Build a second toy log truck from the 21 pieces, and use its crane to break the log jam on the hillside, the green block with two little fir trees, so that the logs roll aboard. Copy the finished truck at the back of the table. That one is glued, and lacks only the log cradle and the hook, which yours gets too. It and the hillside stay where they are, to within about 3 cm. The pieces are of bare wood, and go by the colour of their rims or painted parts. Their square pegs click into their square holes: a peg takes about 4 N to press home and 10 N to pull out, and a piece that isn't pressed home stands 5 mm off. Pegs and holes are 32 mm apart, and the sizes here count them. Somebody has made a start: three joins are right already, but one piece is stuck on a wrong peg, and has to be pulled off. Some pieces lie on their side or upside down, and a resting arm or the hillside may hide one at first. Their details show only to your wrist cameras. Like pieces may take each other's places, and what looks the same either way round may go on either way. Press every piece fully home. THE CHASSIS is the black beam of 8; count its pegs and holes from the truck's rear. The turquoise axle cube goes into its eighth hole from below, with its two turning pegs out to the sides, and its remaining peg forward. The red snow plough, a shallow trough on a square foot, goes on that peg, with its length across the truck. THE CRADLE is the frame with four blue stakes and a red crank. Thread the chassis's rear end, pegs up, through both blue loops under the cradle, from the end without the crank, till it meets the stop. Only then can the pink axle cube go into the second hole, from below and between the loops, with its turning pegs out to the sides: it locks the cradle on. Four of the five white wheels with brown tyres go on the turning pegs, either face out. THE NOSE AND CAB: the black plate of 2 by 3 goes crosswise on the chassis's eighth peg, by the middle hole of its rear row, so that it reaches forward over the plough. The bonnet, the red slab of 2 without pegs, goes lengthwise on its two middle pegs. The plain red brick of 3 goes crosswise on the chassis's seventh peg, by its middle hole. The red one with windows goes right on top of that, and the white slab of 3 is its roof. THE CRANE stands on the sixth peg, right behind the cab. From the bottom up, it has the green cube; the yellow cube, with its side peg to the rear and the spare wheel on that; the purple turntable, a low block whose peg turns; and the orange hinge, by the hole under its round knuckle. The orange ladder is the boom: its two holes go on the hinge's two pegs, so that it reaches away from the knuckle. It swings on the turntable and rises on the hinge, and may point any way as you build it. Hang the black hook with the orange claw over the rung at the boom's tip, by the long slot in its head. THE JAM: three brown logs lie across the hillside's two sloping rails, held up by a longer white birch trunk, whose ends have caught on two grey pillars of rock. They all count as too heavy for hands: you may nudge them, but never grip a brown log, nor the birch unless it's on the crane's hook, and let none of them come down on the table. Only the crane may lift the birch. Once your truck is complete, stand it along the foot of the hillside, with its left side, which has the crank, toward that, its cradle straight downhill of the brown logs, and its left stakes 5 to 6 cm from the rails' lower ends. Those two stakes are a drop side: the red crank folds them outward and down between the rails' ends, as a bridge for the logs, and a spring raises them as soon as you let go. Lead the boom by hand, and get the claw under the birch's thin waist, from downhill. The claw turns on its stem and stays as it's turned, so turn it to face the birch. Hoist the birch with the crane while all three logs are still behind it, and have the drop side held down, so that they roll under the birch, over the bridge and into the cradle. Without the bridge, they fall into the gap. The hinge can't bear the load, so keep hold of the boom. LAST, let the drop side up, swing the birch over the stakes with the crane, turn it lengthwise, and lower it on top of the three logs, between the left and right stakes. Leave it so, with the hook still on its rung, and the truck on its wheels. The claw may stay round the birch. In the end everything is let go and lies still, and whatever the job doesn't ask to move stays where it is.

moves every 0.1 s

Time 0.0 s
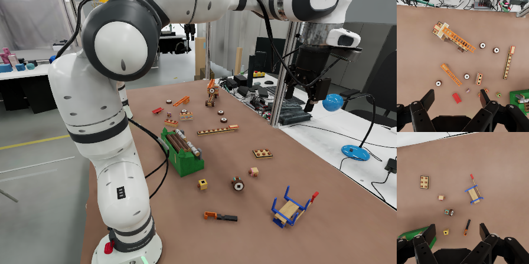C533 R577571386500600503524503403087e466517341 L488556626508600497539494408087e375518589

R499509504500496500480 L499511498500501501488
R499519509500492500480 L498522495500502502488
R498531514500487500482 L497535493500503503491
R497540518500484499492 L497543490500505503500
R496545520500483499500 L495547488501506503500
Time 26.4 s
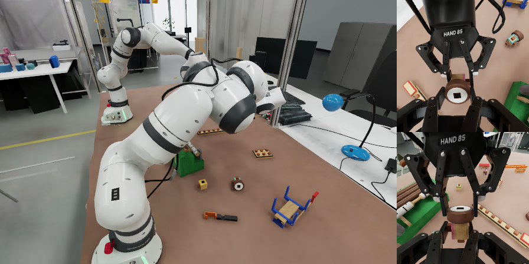C533 R532642484432564536547500588043e514554368 L531636486536592484447506415051e415543563

R492490504 L502511498
R492490504 L502511499
R492489504 L502511499
R491489504 L502511499
R491489504 L502511499
R491489504 L502511499
R491489504 L502511499
R491489504 L501511498
R491490503 L501511498
R491490503 L501511498
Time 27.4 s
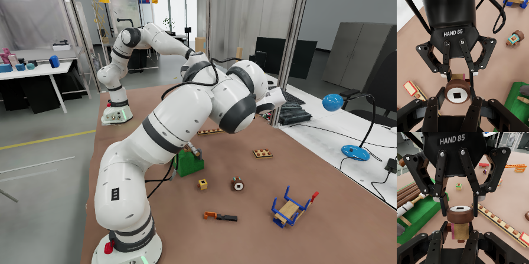C533 R533642484432564537547500588043e514554368 L531636486536592484447507415051e415543563

R491491503 L501512499
R491491504 L501512499
R491491504 L501512499
R491491504 L501512499
R495495502501498501533 L500506499
R500499500501498501533 L500500500
R500499500501498502533
R502501499501498501525
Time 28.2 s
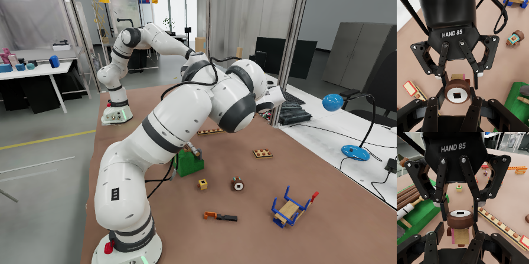C533 R531640485432563536547499588059e513554368 L531636486536592485447507415051e415543563

R507502496500499501516
R511501494500499501507
R516496492
R521493490
R525490488
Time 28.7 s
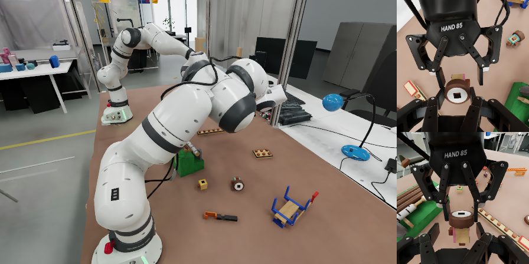C533 R533637484431563536546499589076e513553368 L531636486536592485447507415051e415543563

R526491487
R524493488
R521497489
R519500490
R518502491
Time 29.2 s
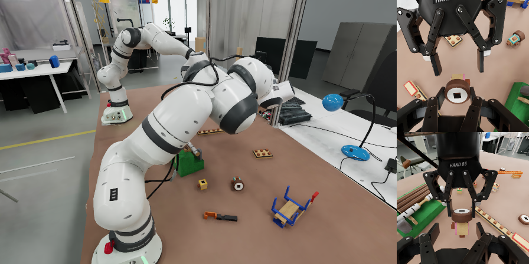C533 R538632481431562537546498589076e514553366 L531636486536592485447507415051e415543563

R517503491 L498499499
R518503491 L498499499
R518503490
R517505491
R515507492
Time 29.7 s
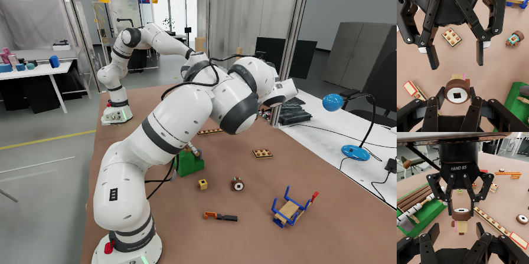C533 R540629480431562537546498589076e514553366 L531636486536592484447506415051e415543563

R513509493
R512511493
R512511493
R510511495
R509510497
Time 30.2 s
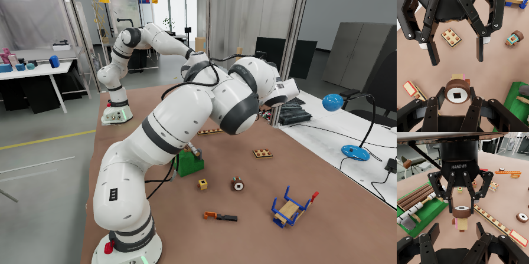C533 R541630479431562537546498589076e514553366 L531636486536592484447506415051e415543563

R508510497
R508510497
R508509497
R508509497
R508509498
R508510498
R508510498
R508510498
R508510498
R508510498 L493497510499497502490
R507509499 L487494519499494503490
R505506500 L480491531499491504490
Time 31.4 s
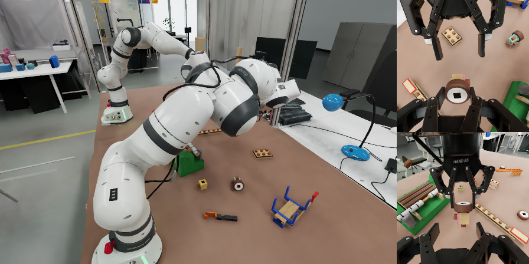C533 R542631478431563536546500589076e515555366 L530636488534593484449504414051e414542564

R502504501 L473490539499488505490
L468489544498486505490
R499499502 L473491534499489504490
R499498502 L471494535499488503490
R499498501 L470496535498487504490
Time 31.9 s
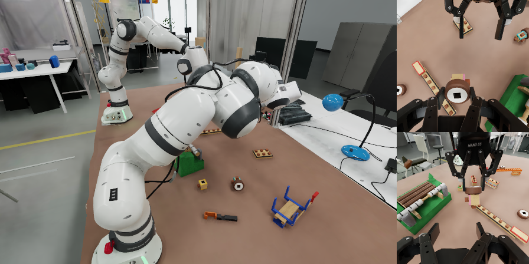C533 R543632478431562536546500589076e516556366 L524633500531594486458500409051e408535569

R499498501 L467497539498485504490
R499499501 L475497531498488503490
R498499501 L475496533498488503490
R498499501 L473496535498487503490
R498499501 L471497539498485503490
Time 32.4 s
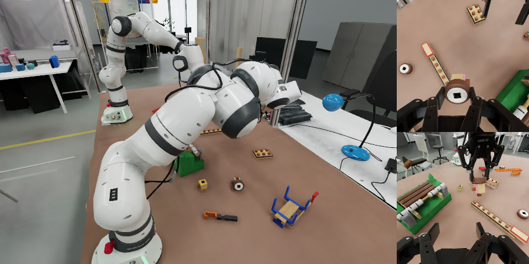C533 R543632478431562536546500589076e516556366 L514633513526596488473495404051e399528573

R498499501 L477497531498488502490
R498499501 L476497532498488502490
L474497534498487502490
L472498539498485503490
L478497531499488502490
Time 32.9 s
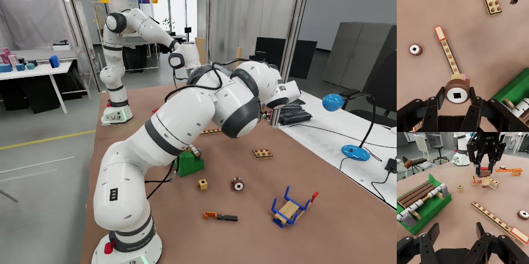C533 R543632479431562536546500589076e516556366 L506633525522597489486492401051e391523576

L478497533499488502490
L476497535498487502490
L473498540498485503490
L479497533499488502490
L478497535499487502490
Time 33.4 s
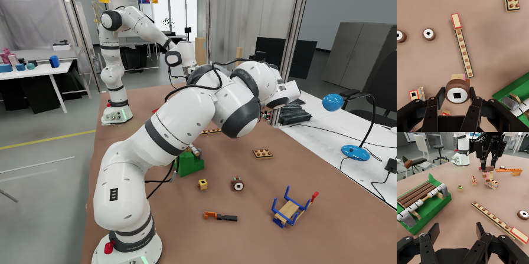C533 R543632479431562536546500589076e516556366 L498634537519598489500489401051e383520578

L476498536499487503490
L473499540499485504490
L479498533499488502490
L479497534499487502490
L477498535499487503490
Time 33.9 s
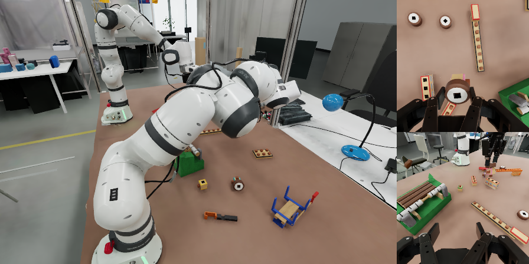C533 R543632479431563536546500589076e516556366 L490635549515598490513488402051e376518579

L474499539498485504490
L480498531499488502490
L479498533499488502490
L477499534499487503490
L474500539498485504490
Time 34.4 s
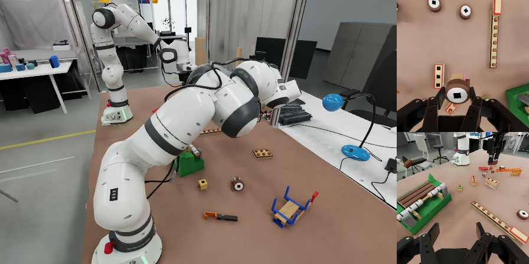C533 R543632479431563536546500589076e516556366 L482636561510599490527487405051e369517579

L481499531499488502490
L480499532499488502490
L479500533499487503490
L475501538498485504490
L481500531499488502490
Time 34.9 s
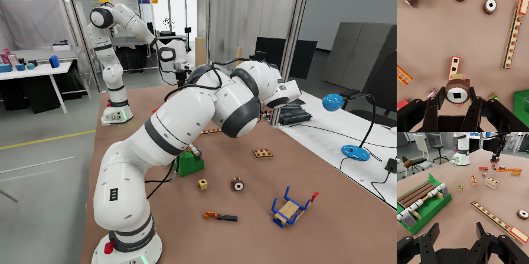C533 R543632479431563536546500589076e516556366 L474638574506599489541487410051e364516580

L481500532499488502490
L479501532499487503490
L476502537498486504490
L482501530499488502490
L481501531499488502490
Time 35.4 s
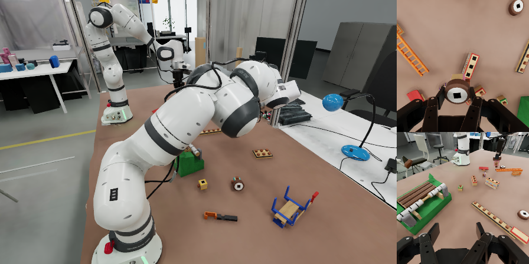C533 R543632479431563535546500589076e516556366 L466640585503599487552488415051e361516581

L480502532499487503490
L476503537499485504490
L482502529499488502490
L482503531499488502490
L480503532499487503490
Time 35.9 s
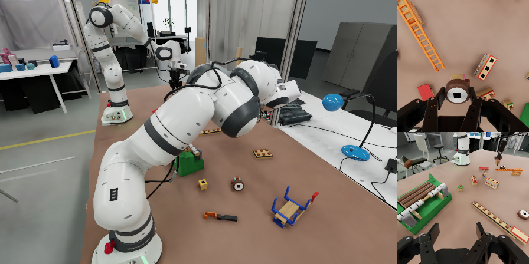C533 R543632479431563535546500589076e516556366 L459642596500599486563489423051e359516581

L477505537499486504490
L483503530499488503490
L482504532500488503490
L480505534500488504490
L477507539500487505490
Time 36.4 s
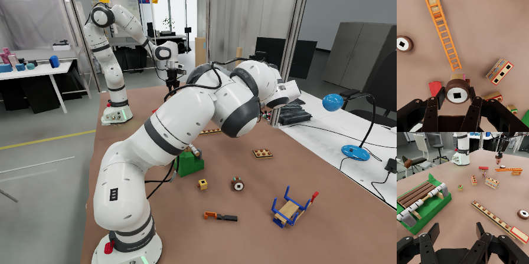C533 R543632479431563536546500589076e516556366 L451645608498598482574490434051e358516583

L482505532500489504490
L482507535501489504490
L480509537501489505490
L477512543501488506490
L482511536501490506490
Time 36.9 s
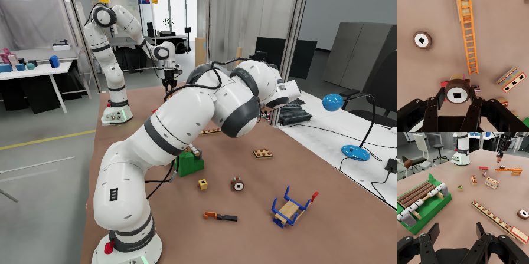C533 R543632479431563536546500589076e516556366 L443648619496598478583491445051e358516585

L481513537501490506490
L482514537501490506490
L482514538501490506490
L484513538501490506490
L488512534502492506490
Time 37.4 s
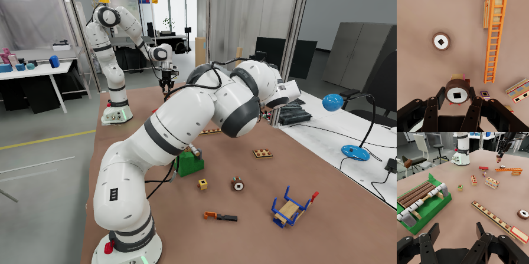C533 R543632479431563536546500589076e516556366 L435652628495597475589493455051e361516588

L491511530502493506490
L494510526502495505490
L495508524502495505490
L496507523503496504490
L498505520503497504490
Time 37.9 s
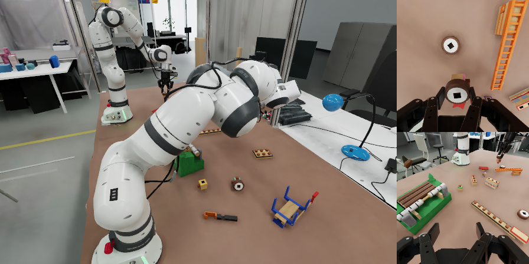C533 R543632479431563536546500589076e516556366 L432655633494596474592495460051e364516591

L498505520503497504490
L497505520503497504490
L496506521503497504490
L496505520503497504490
L498504518503498503490
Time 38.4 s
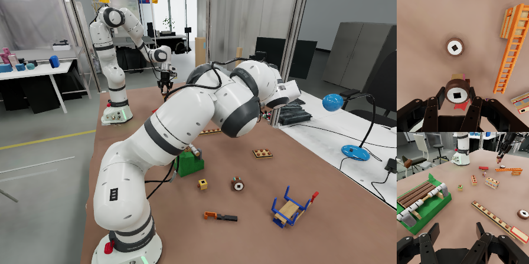C533 R543632479431563536546500589076e516556366 L431656635493596473593496463051e365517592

L500503516503498503490
L500502515503499503490
L501502515503499503490
L500502514503499503490
L500502514503499503490
L500502514503499503490
L500501514503499502490
L500501514503499502490
L500501514503499502490
L500501514503499502490
L500501513503499502490
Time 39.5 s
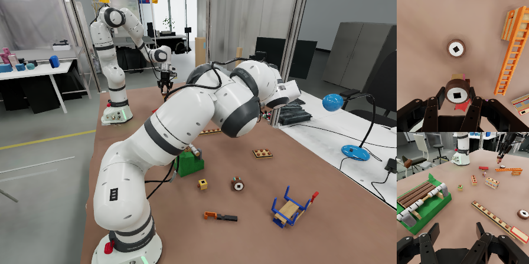C533 R543632479431563536546500589076e516556366 L431656636493596474593497463051e366517592

L501501512503499502490
L501502508502500502490
L501502505
L501502504
L501502504
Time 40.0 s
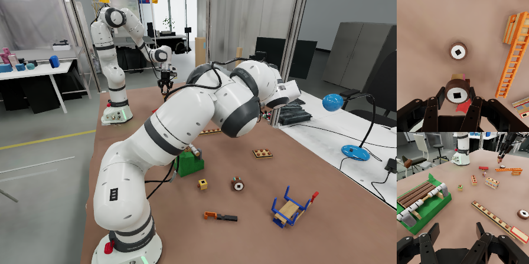C533 R543632479431563536546500589076e516556366 L431656638492596475593498463051e366517593

L501501503
L502501503
L501501502
L501501502
hold
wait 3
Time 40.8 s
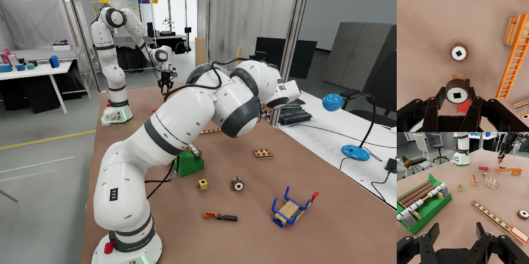C533 R543632479431563536546500589076e516556366 L431657639491596475593499463051e367517593

hold
hold
hold
hold
hold
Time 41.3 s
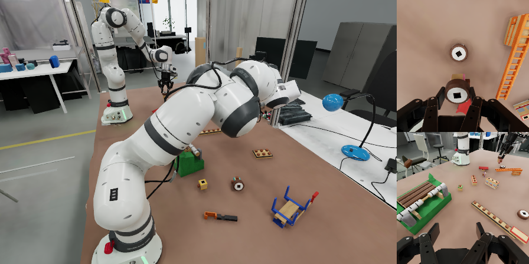C533 R543632479431563536546500589076e516556366 L431657639491597475593500463051e367517594

hold
L504500499500492500490
L507500498500484500490
L510500498500480499490
L512500497500480498490
L513501496499480498490
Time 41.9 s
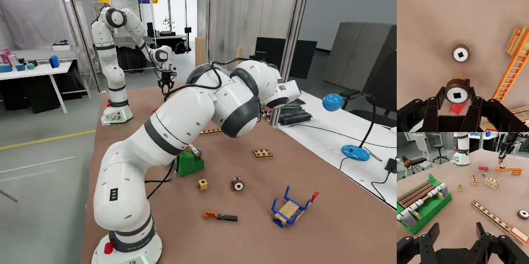C533 R543632479431563536546500589076e516556366 L432657639493597475598502480051e367517594

L512501495499480498490
L512502495499480497490
L512502495499479497490
L510502495499483497490
L508502495499486498490
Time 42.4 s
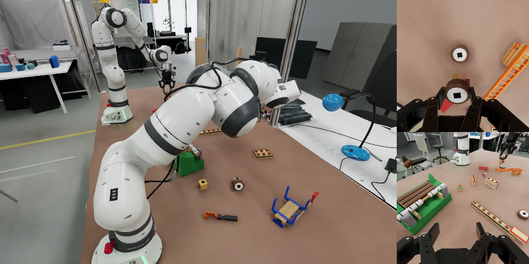C533 R543632479431563536546500589076e516556366 L436656639498597474600502500051e367517594

L505502495500491498490
L504502495500494497490
L504502495500496497490
L503502494499497497490
L503502494499498497490
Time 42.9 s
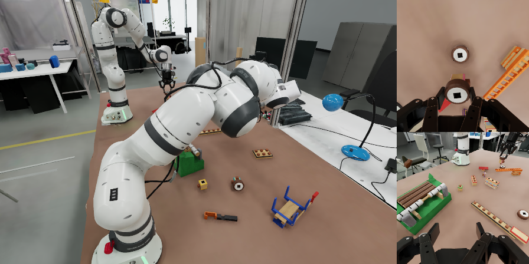C533 R543632479431563536546500589076e516556366 L436657639500597474600502507051e367517594

L503502494499498497490
L503502495500498497490
L503502495500498497490
L503502495500498497490
L502502494499498497490
L502502494499498497490
L502501495
L502500496
L502500496
L502500496
L502500496
L502500497
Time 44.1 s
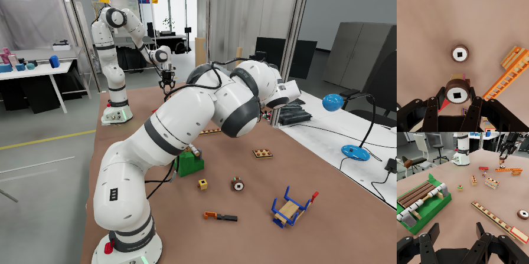C533 R543632479431563536546500589076e516556366 L436657638501596474600501508051e367517594

L502500497
L501500497
L501500497
L501499497
L501499497
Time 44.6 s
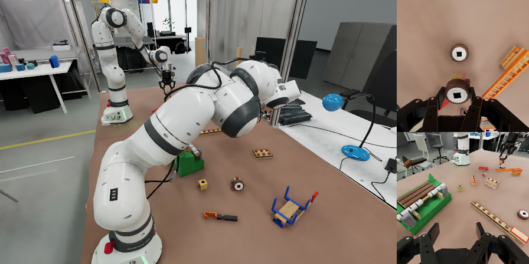C533 R543632479431563536546500589076e516556366 L437657638502596474600500509051e367517594

L501499498
L500498499
L500498499
L500498499
L500498499
L500498499
L500498499
L499498499
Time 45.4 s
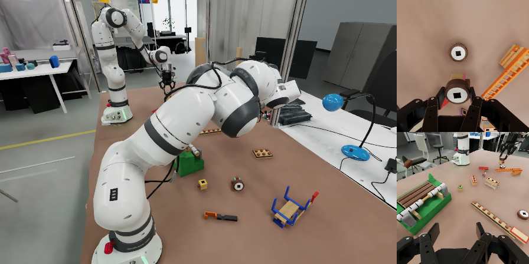C533 R543632479431563536546500589076e516556366 L437657638502596473600500509051e367517594

L499498500
L499498500
hold
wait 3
L498503509
L497505517
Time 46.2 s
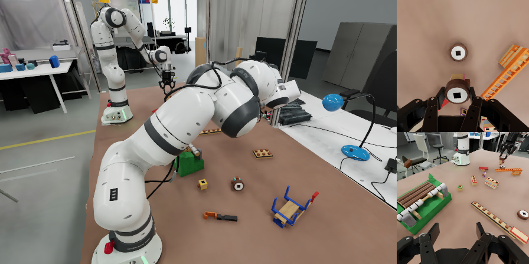C533 R543632479431563536546500589076e516556366 L437657638503596474600499508051e367517593

L497508525
L498511529
L500512530
L501513528
L502512525
